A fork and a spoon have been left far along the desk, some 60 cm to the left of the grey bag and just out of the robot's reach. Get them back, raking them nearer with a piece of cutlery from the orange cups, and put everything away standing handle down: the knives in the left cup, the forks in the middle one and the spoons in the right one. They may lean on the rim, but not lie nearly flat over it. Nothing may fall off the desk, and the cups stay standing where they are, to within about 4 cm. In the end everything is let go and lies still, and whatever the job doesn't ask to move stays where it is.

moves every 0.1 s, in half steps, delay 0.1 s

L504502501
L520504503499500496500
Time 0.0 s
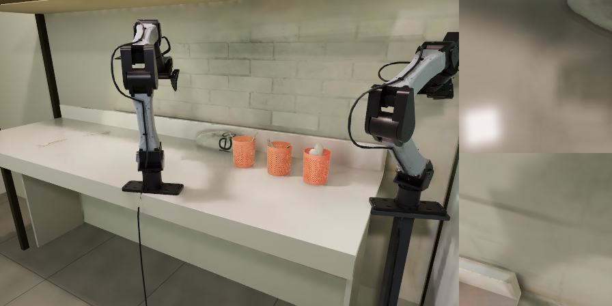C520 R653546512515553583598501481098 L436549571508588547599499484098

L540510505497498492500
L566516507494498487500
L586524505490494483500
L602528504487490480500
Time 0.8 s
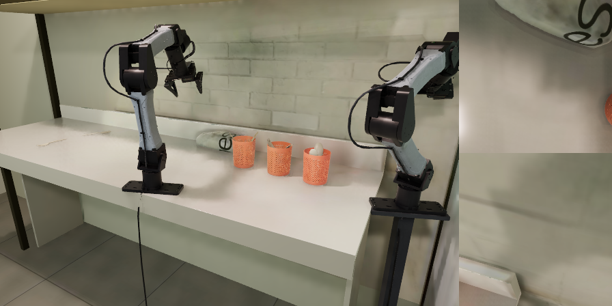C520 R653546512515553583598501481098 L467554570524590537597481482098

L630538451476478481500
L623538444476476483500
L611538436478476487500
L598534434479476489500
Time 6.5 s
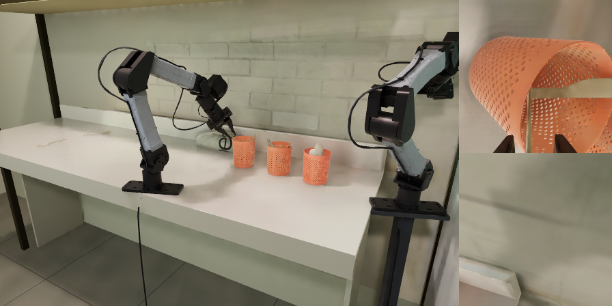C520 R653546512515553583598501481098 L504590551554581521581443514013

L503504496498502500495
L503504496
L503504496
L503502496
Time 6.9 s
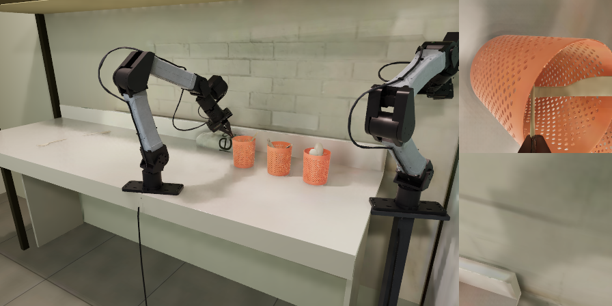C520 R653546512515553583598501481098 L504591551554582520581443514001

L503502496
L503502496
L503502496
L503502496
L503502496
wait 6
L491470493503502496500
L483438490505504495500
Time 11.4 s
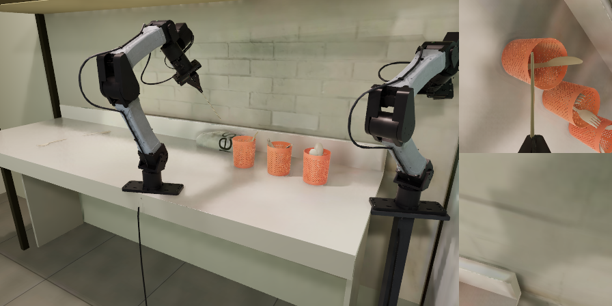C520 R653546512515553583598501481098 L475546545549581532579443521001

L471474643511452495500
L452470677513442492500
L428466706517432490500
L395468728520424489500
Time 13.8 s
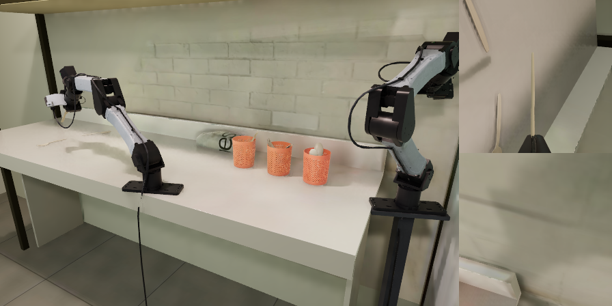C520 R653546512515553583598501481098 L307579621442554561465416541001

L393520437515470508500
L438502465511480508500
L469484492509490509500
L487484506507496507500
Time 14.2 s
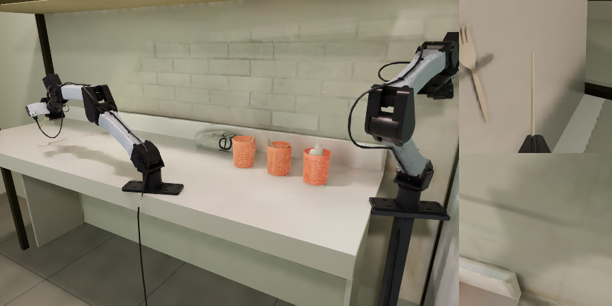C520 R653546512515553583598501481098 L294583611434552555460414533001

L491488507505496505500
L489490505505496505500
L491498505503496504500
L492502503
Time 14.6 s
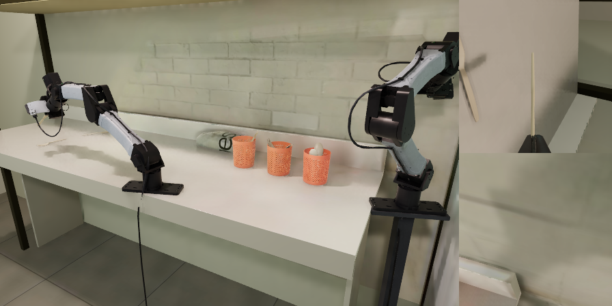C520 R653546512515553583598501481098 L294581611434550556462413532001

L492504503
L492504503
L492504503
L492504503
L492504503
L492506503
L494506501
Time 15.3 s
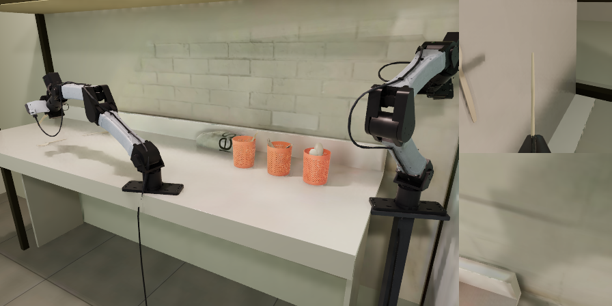C520 R653546512515553583598501481098 L294581612433549556462413531001

L494506501
L494504501
L494506501
L494508501
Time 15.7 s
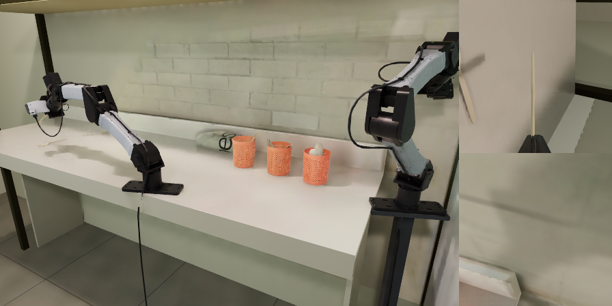C520 R653546512515553583598501481098 L294581612433549556462413531001

L494506501
L494518503
L493530505
L499556510
L502574514502500502500
L502572514505500505500
L498544516511500512500
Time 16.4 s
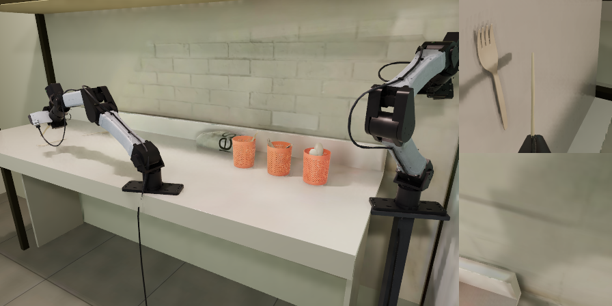C520 R653546512515553583598501481098 L296599613436555554458416535001

L490520515514498516500
L488524511512498514500
L493548505509498509500
L496548501505498505500
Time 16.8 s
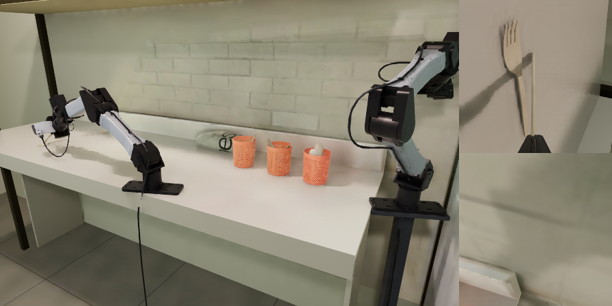C520 R653546512515553583598501481098 L295604614433549556463413531001

L507528491498498498500
L517510478493498491500
L531498462484498482500
L546486446477498473500
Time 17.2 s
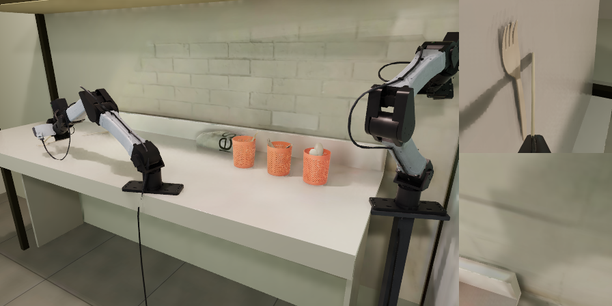C520 R653546512515553583598501481098 L295605614432545558465411529001

L560478443472498468500
L570478445470498466500
L574480443472500466500
L576482442472498468500
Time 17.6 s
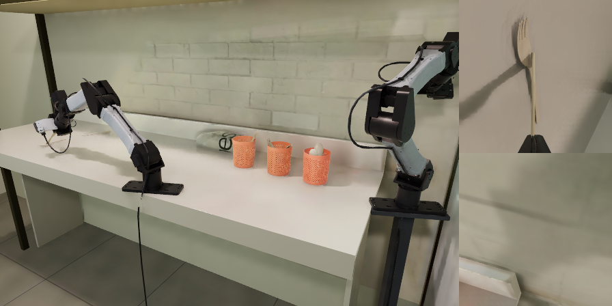C520 R653546512515553583598501481098 L303600608439560552454420538001

L579486440472500468500
L581488440472500468500
L577490434474500470500
L575492425474498470500
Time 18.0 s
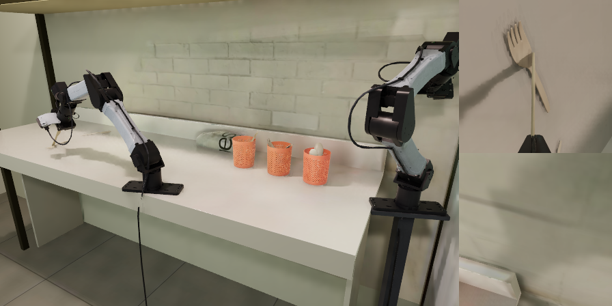C520 R653546512515553583598501481098 L310597603445570547447428545001

L575494421475498473500
L571496419477498475500
L572500417479498477500
L569502418481498479500
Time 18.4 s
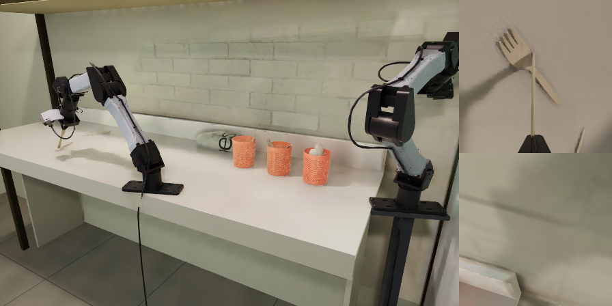C520 R653546512515553583598501481098 L319594595452577541441437550001

L564504416482496481500
L558504411484494484500
L552496412486494484500
L550488416486494486500
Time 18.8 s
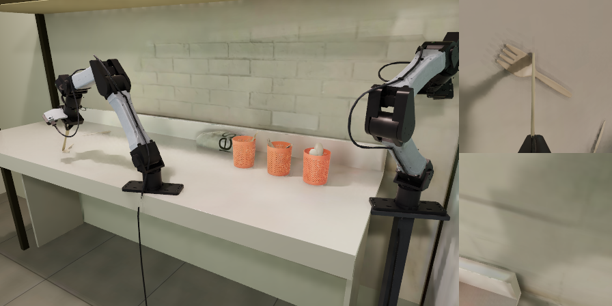C520 R653546512515553583598501481098 L327592587456581538437442551001

L535454434488494486500
L525420451489496488500
L510386467493498493500
L503364478496498497500
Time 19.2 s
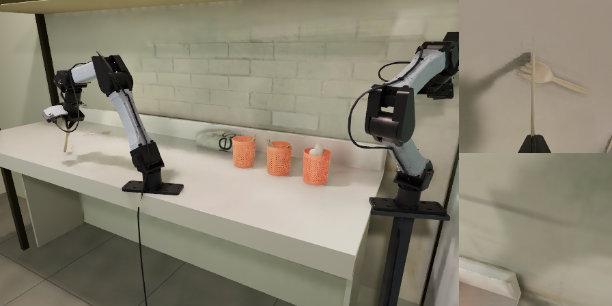C520 R653546512515553583598501481098 L331586580459585534433447552001

L509398475493498493500
L518446470488498486500
L523502467484498482500
L518526468484498482500
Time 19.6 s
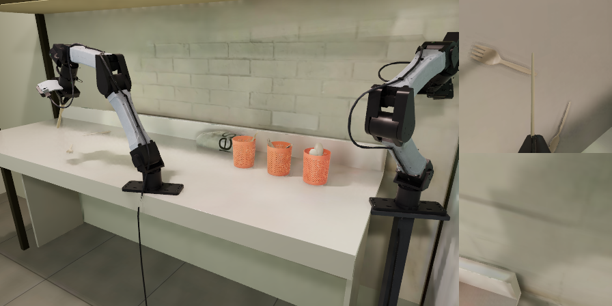C520 R653546512515553583598501481098 L330563581456582536435443551001

L514526474488498486500
L505516480491498493500
L500506482495498495500
L498502486
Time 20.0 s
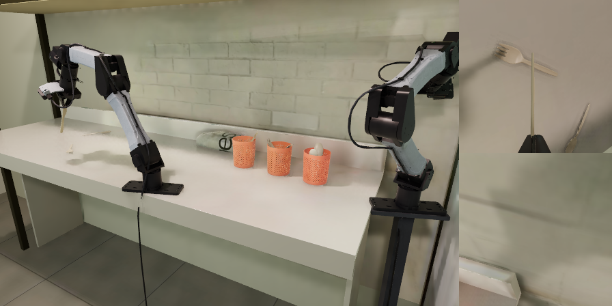C520 R653546512515553583598501481098 L332566579460586533433448553001

L498502486
L496504485
L498506486
L498506486
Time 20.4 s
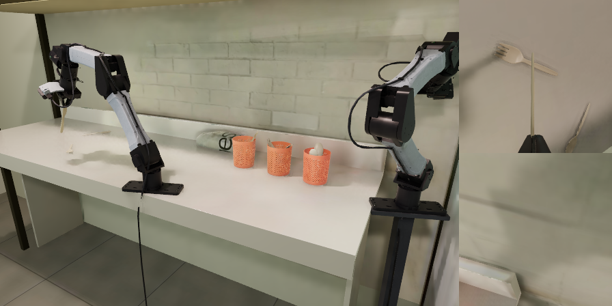C520 R653546512515553583598501481098 L332566579460586533432448553001

L498506486
L498506486
L498506486
L498506488
L497504490
L499502496
hold
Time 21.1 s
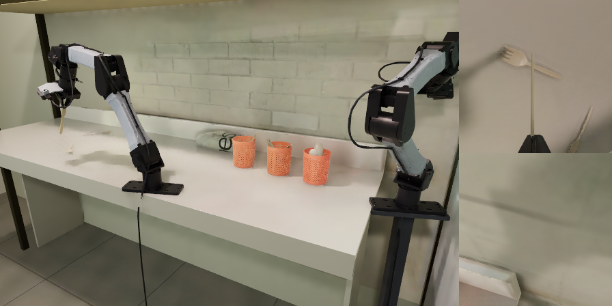C520 R653546512515553583598501481098 L332567578461586532431450552001

hold
hold
hold
hold
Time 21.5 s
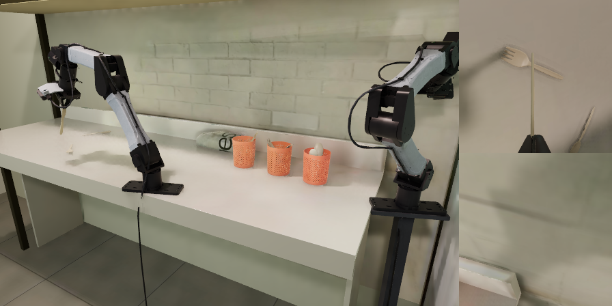C520 R653546512515553583598501481098 L332567578461587531431450553001

hold
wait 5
L495502509502500502500
L485508538505504507500
L469516581512510516500
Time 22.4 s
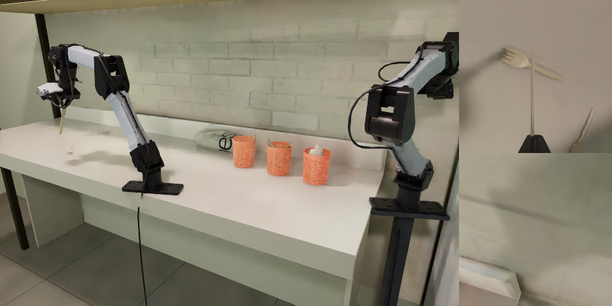C520 R653546512515553583598501481098 L331567578461587531432450553001

L456526629519514523500
L456532676526520530500
L462530709535524537500
L473524720541526542500
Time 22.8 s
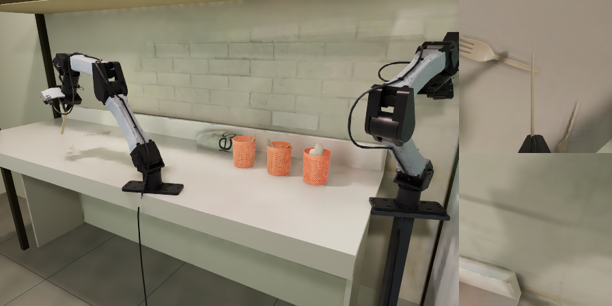C520 R653546512515553583598501481098 L326576600456580541442440555001

L482514722547526543500
L495500715551524543500
L510492699551522541500
L522486670548520535500
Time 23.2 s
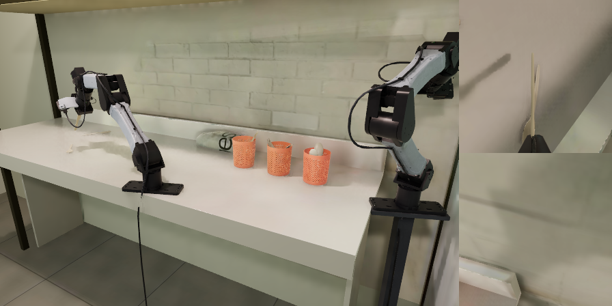C520 R653546512515553583598501481098 L326586631451564560460423550001

L522476636542516530500
L514466593535510523500
L503458555526506516500
L498454530520502513500
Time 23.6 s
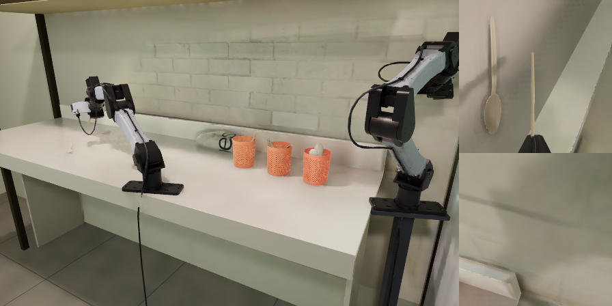C520 R653546512515553583598501481098 L331588648451551571472414542001

L496460518517502508500
L498472514511502506500
L501480510510502503500
L501480510508502503500
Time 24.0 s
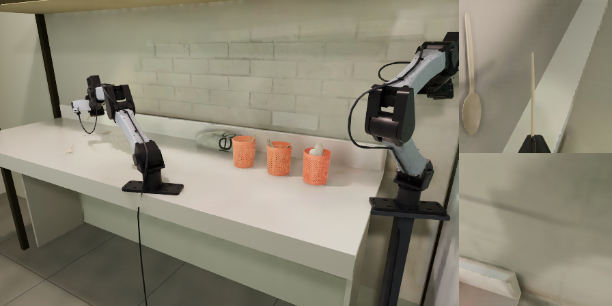C520 R653546512515553583598501481098 L330586649450547573474412539001

L501482510508502503500
L501482508508502503500
L501486508508502503500
L503488508508502503500
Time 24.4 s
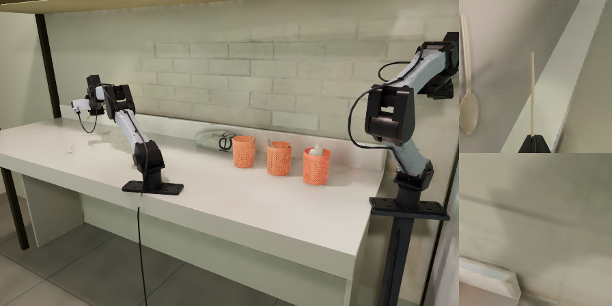C520 R653546512515553583598501481098 L330585649449546573474411539001

L503488508508502503500
L503488508506502501500
L503480508508502503500
L501478508508502503500
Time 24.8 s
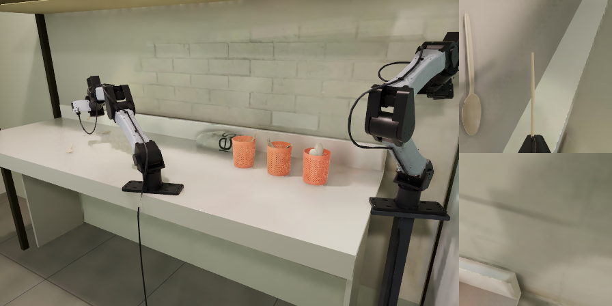C520 R653546512515553583598501481098 L330586649450547573474412539000

L503482508508502503500
L503480508508502503500
L508490513508502503500
L514500516506504503500
L531520528506506501500
L544536536506508501500
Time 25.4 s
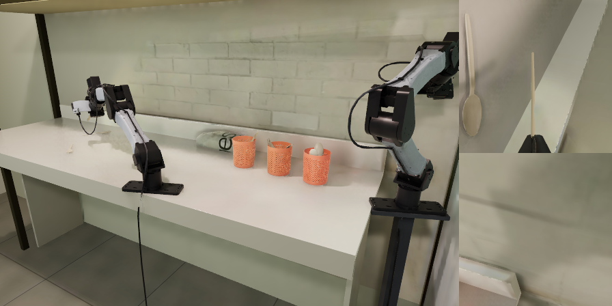C520 R653546512515553583598501481098 L330587649450547573474412539000

L542524536508508503500
L547528541510508503500
L545526542512508504500
L532520533512506504500
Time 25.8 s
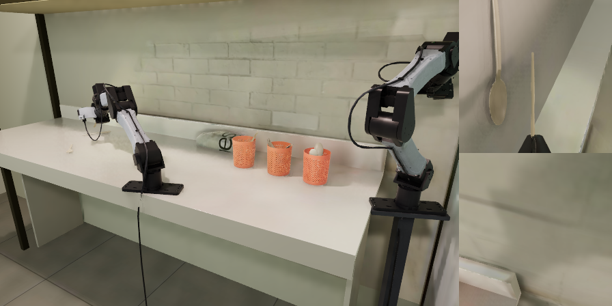C520 R653546512515553583598501481098 L337597653453549573475413542000

L529528528510506503500
L525542526510506503500
L522552519506504501500
L520556513
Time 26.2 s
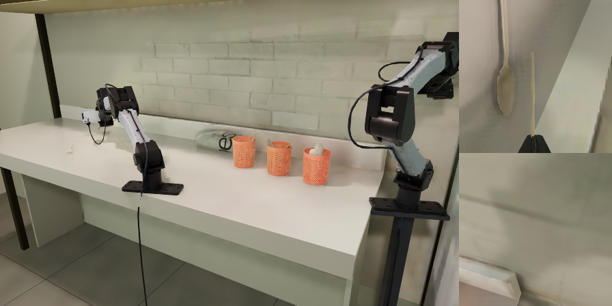C520 R653546512515553583598501481098 L339602655454547575476412541000

L529518494497502494500
L535482476489502490500
L546468456478502483500
L554460445471502478500
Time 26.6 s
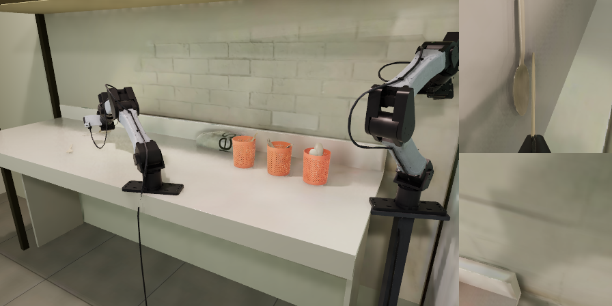C520 R653546512515553583598501481098 L341604653454550574475413543001

L553460434469502478500
L548464430469502478500
L546466425470502480500
L546468425472502480500
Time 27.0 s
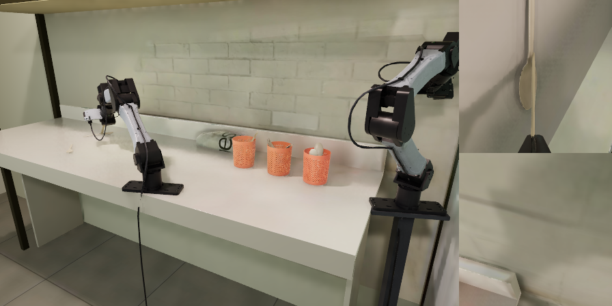C520 R653546512515553583598501481098 L345599646459562567469422554001

L549472424472502480500
L547472422474500480500
L545476417474500480500
L544476415476500481500
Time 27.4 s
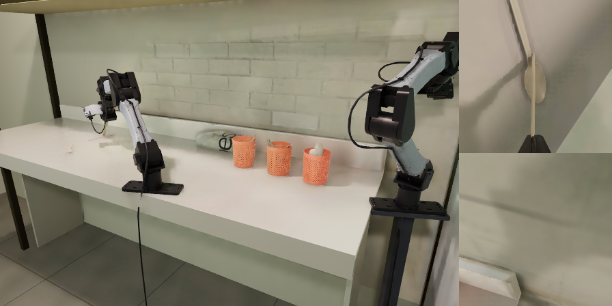C520 R653546512515553583598501481098 L351595636464574557462432563001

L542480415478498483500
L544482415480500485500
L549486418484500486500
L551488418483500488500
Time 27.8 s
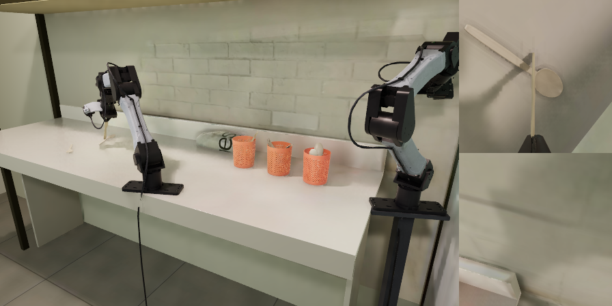C520 R653546512515553583598501481098 L356593625468580550458441569001

L558490425487502488500
L563490434489502490500
L565488436489502490500
L565484438491504491500
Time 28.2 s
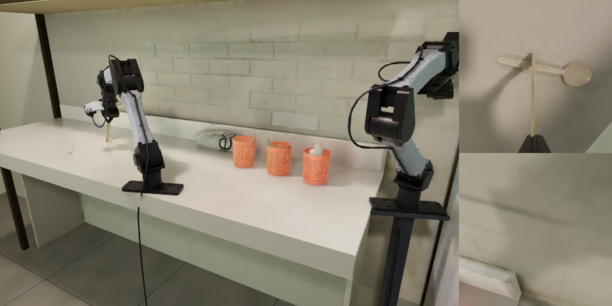C520 R653546512515553583598501481098 L362591615471584546456446572001

L551462454493502493500
L540440469495502493500
L510418467497498496500
L482398457502492498500
